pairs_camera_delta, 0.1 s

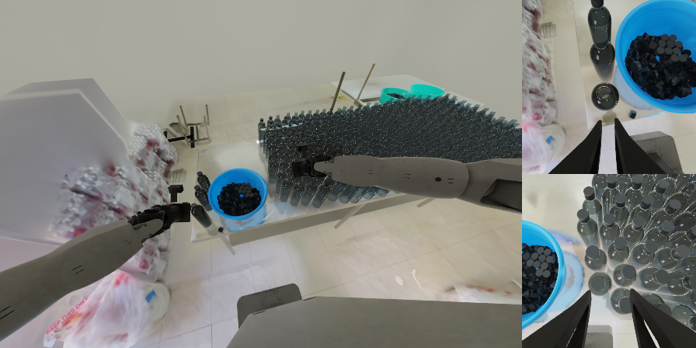R 180 -24 716, -12 1 99, 98 -16 12, 44. L -312 148 621, -1 5 100, 100 -3 1, 14. Base. Head -11 50. Camera 853, -1 -63 -77

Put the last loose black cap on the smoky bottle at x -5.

R: rotation rx=+0.0 ry=+0.0 rz=-0.1 grip=+1 | L: grip=+1 | base forward=+0 left=+0 turn_left=+0.0
